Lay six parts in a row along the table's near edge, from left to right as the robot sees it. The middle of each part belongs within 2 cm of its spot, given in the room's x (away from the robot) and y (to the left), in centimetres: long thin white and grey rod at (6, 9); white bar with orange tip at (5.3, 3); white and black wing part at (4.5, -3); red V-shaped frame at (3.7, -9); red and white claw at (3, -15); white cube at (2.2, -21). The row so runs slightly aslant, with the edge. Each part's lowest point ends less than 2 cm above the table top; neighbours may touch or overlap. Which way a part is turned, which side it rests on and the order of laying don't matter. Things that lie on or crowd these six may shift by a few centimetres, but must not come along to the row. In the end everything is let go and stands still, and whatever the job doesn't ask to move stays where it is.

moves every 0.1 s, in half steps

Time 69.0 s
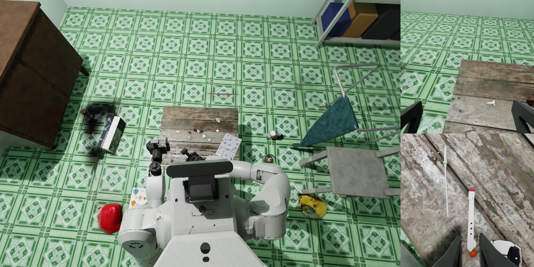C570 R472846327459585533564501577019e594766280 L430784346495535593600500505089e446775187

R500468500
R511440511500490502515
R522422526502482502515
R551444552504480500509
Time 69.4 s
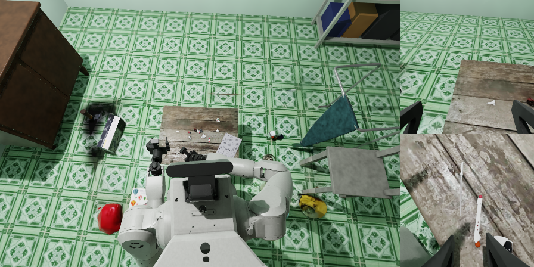C570 R471835327453584528557504582033e598762284 L430784346495535593600500505089e446775187

R564472567504480498500
R566492561502480496500
R566496559502480496500
R564496563504480498500
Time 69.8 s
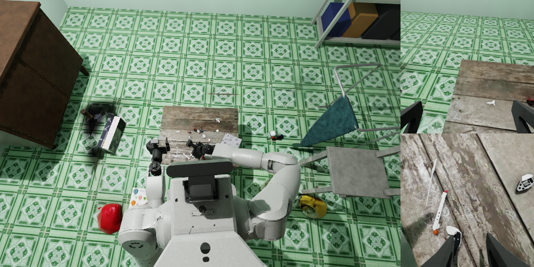C570 R482832338450584522544503590034e606752292 L430784346495535593600500505089e446775187

R562498558502480498500
R564496565502478498500
R562492566504476498500
R562492566504478498500
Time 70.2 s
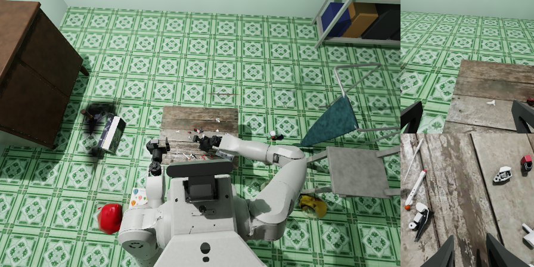C570 R493832348447584513528503596034e611742298 L430784346495535593600500505089e446775187

R562494564504478500500
R562496560502476500500e515474511
R562498558502478498500e512484505
R560496562504480498500
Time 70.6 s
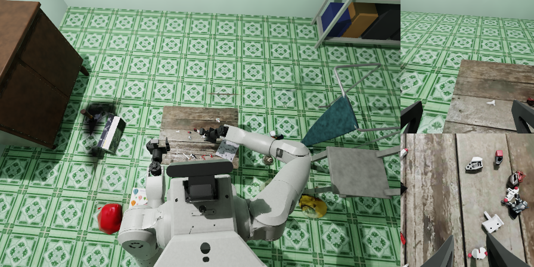C570 R503830360445583505511501599034e614736302 L430784346495535593600500505089e446775187

R559502548500478498500
R559502548500478498500
R558496558502480500500e497494508
R558492564504480500500e493498508
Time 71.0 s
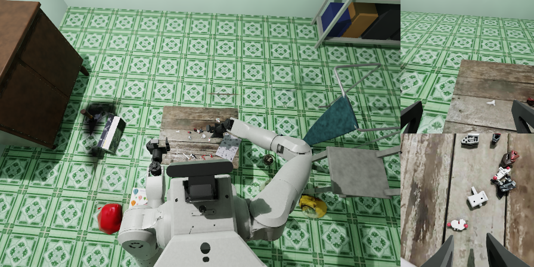C570 R515830369445583496495501600034e614733305 L430784346495535593600500505089e446775187

R552496558502484500500
R537510523498488498500
R525512522500492498500
R517518515500490500500
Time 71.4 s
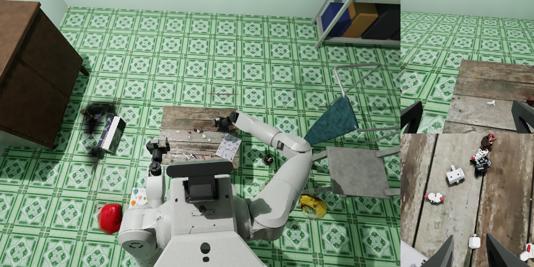C570 R523830377446584493487500599034e613732307 L430784346495535593600500505089e446775187

R515520515500490500500e482516503
R521518516500492500500e484516499
R515516511
R510514501498496498500
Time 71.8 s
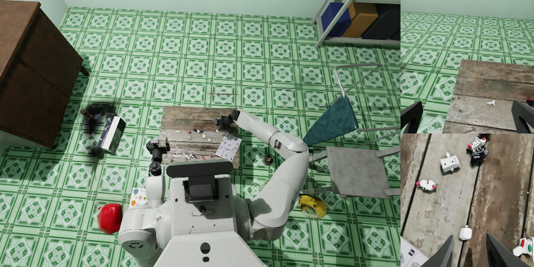C570 R527833381446584491483500599034e610734307 L430784346495535593600500505089e446775187

R500514496498500498500
R496516496
R496518496500504500500
R500520496500506500500
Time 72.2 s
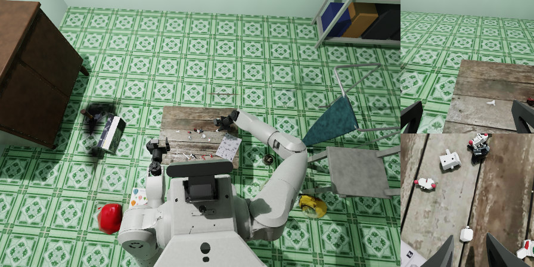C570 R526835380446584491484500599034e609735308 L430784346495535593600500505089e446775187

R502520496500506500500
R502514496
R498506496
R498502498
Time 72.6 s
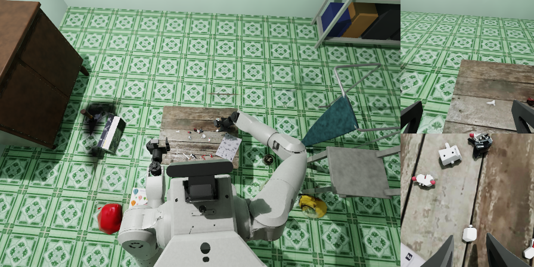C570 R527838379447584492486501599034e608736307 L430784346495535593600500505089e446775187

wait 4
R496516498500504500500
R492530495500508500500
R492540493498512500500
R495540492498512500500
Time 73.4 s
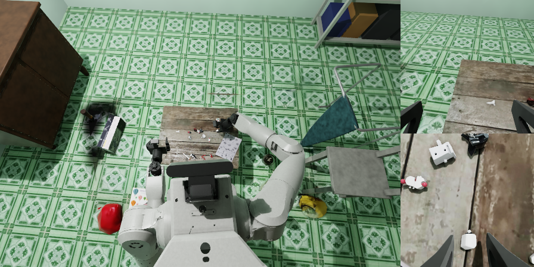C570 R526843379446584495492500600034e607738306 L430784346495535593600500505089e446775187

R500534494498510500500
R502524498498508500500
R502514502
R500508502
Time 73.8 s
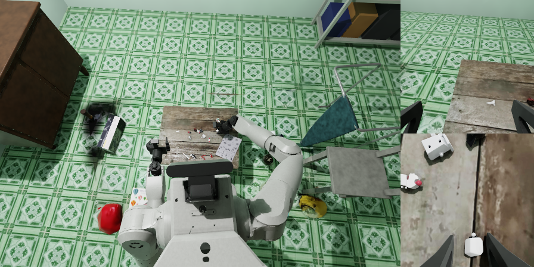C570 R526847379445584496496502600034e606741305 L430784346495535593600500505089e446775187

R500504504502502500495
R500504502502502500495
R500504500502502500491
R500504500502500500491
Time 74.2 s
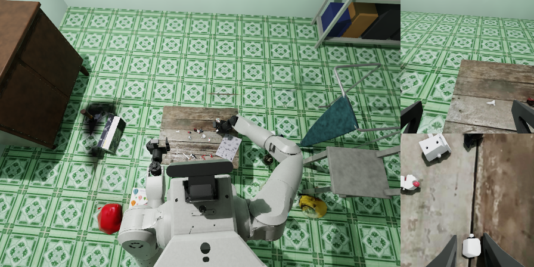C570 R526846379445584497497502600025e605741305 L430784346495535593600500505089e446775187

R502504500502500500491
R502504500502500500491
R502504500500500498491
R502504500500500498493
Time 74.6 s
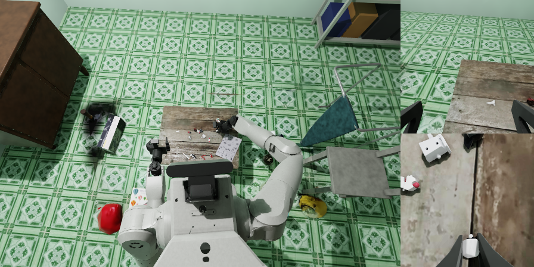C570 R525846379445583497497501600015e605741305 L430784346495535593600500505089e446775187

R502502502500500498493
R502502504500500500495
R502502502500500500495
R502494502500500498505
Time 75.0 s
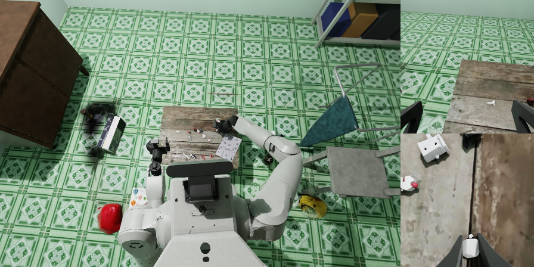C570 R525846379445583497497501600015e605741305 L430784346495535593600500505089e446775187

R502488500
R502474500
R500462496
R502452496
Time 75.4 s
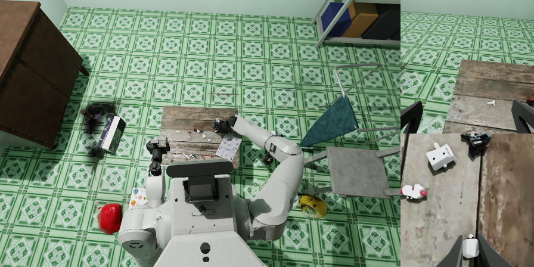C570 R524844377446584497497501600015e607740305 L430784346495535593600500505089e446775187

R508448503
R508464505e519492491
R502480502e509500493
R500494498
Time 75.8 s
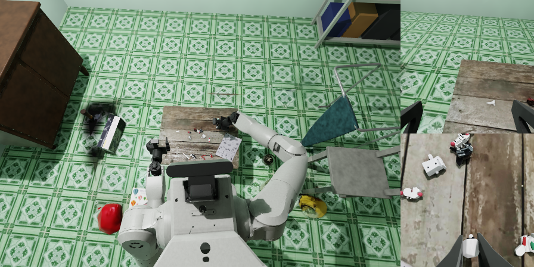C570 R525836382446584500498499600015e610738304 L430784346495535593600500505089e446775187

R501504486
R501504486
R500498494
R498496498
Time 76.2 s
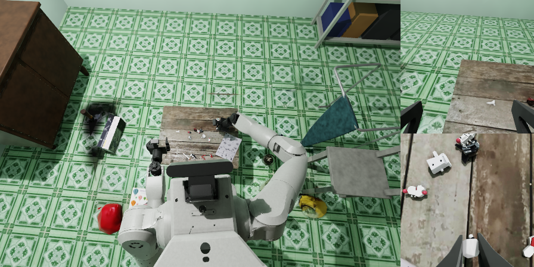C570 R525838380446584498497500600015e610738304 L430784346495535593600500505089e446775187

R498496500
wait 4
R498486494500502502500
R499472490500506502500
R505474462500510500500
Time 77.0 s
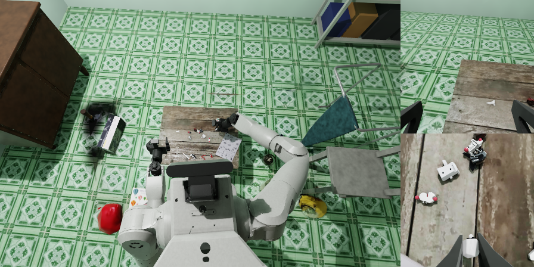C570 R523834377445583498498501600015e612737302 L430784346495535593600500505089e446775187

R510482445502514498500
R512496439500510498500
R513508429498510498500
R511506431498514500500
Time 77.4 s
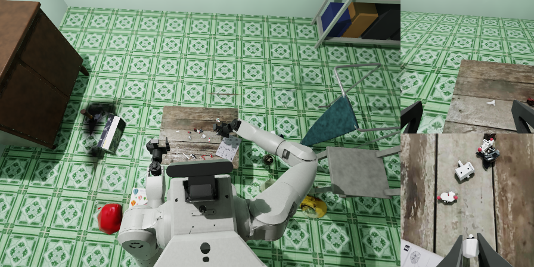C570 R524832367445584504507500600015e621736295 L430784346495535593600500505089e446775187

R505502424498512502500
R509506424498514500500e536508440
R511504425500516498500e536508438
R507506422498516498500
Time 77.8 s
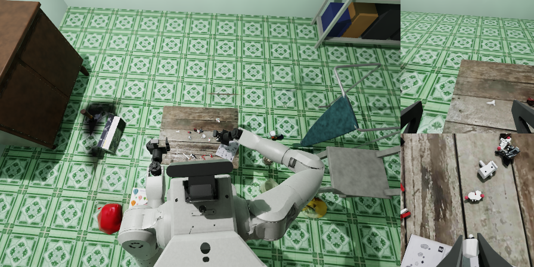C570 R524831354445583510517499599015e627736285 L430784346495535593600500505089e446775187

R508510412496514500500
R508508418498516500500
R509506422498514498500
R509514426498514498500
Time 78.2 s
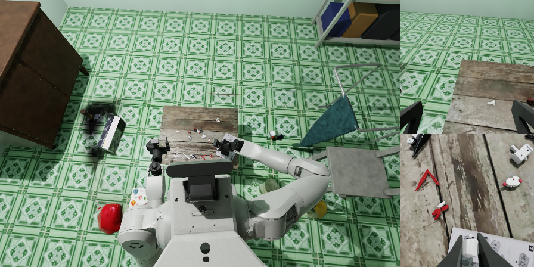C570 R525833338447584514527501596015e633736276 L430784346495535593600500505089e446775187

R507522432500512500500
R506526438500512500500
R505518460498506500500e506510468
R504524478498504500500e497516480
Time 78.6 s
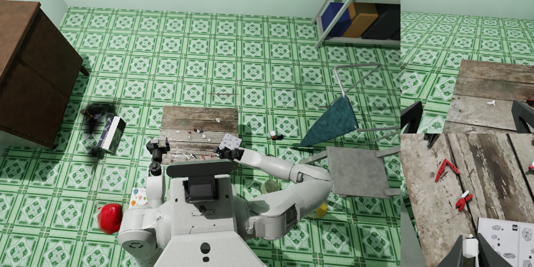C570 R525837328448584517533502594015e634738270 L430784346495535593600500505089e446775187

R502530494
R502534494
R500530496500504498500
R496522498
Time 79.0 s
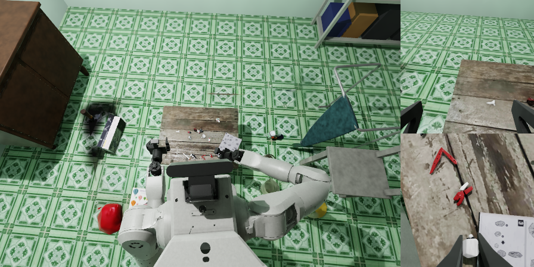C570 R526841328449584518535501594015e634740268 L430784346495535593600500505089e446775187

R498514498
R502514498
R502516500
R502518500
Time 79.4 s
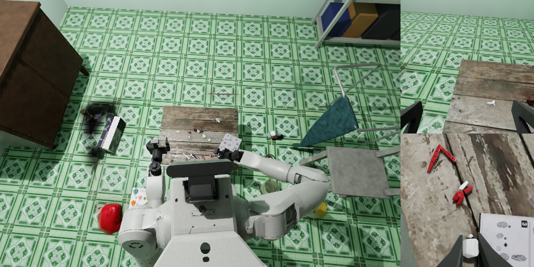C570 R526843328449584518536501593015e633741268 L430784346495535593600500505089e446775187

R500520498
R500514498
R500510498500500500514
R500504500502500500512
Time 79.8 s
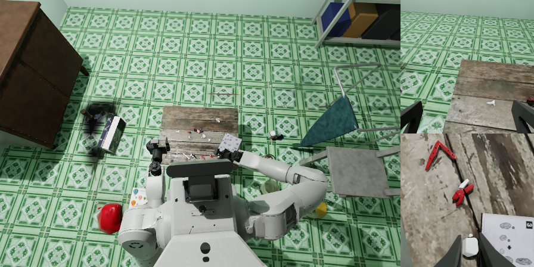C570 R526845328448584518536502593022e632742268 L430784346495535593600500505089e446775187

R502504500502500498508
R502504500
hold
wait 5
R500486500
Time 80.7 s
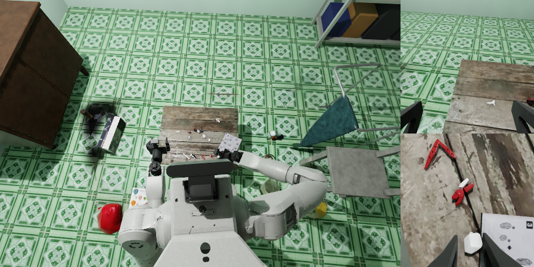C570 R526846328449584519536501593026e632741268 L430784346495535593600500505089e446775187

R500474498
R504446500502500504500
R508426503501500508500
R538418505505502512500
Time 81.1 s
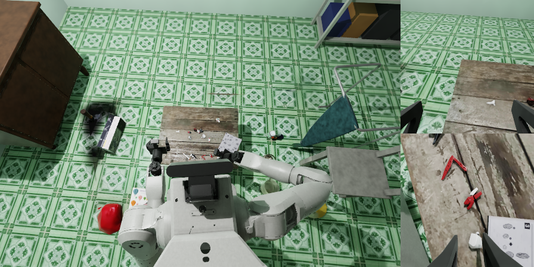C570 R525836326446582519535502594026e636737266 L430784346495535593600500505089e446775187

R556416504509500517500
R576428497507500519500
R585440494505502516500
R575456491505502512500
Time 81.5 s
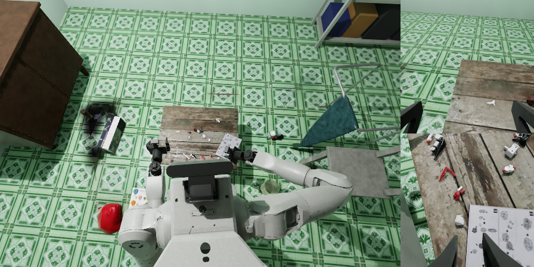C570 R536823327436573524535500594026e645724261 L430784346495535593600500505089e446775187

R563466492503500508500
R532478496
R510488503
R494492500
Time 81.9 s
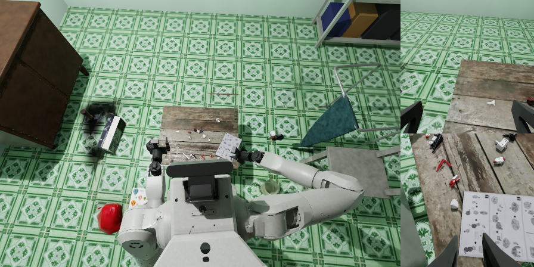C570 R546819326435572525536500593026e650716257 L430784346495535593600500505089e446775187

R494494500
R498496500e499506492
hold
R500504496
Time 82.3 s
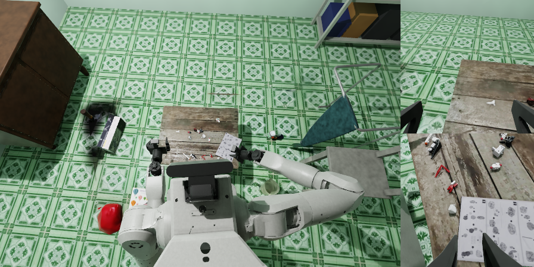C570 R545818327434571526536500593026e650717257 L430784346495535593600500505089e446775187

R499508488
R500496506
R501496508
R502498504
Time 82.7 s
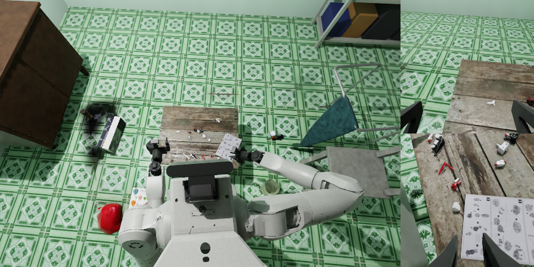C570 R545819326434571525536500593026e650717257 L430784346495535593600500505089e446775187

hold
hold
hold
hold
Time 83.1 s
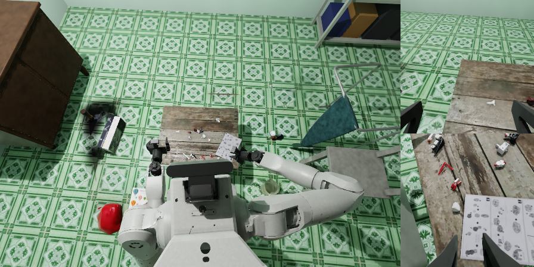C570 R545819326434571525536500593026e650717257 L430784346495535593600500505089e446775187

hold
hold
hold
hold
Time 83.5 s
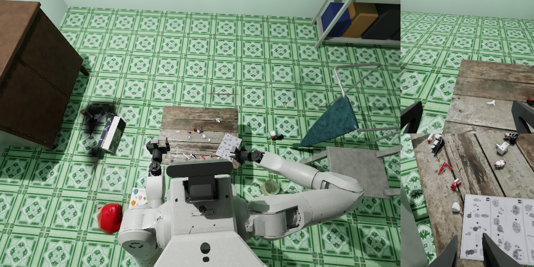C570 R545819326434571525536500593026e650717257 L430784346495535593600500505089e446775187

hold
hold
hold
hold
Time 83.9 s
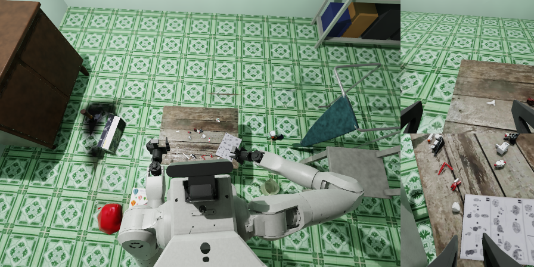C570 R545819326434571525536500593026e650717257 L430784346495535593600500505089e446775187

done
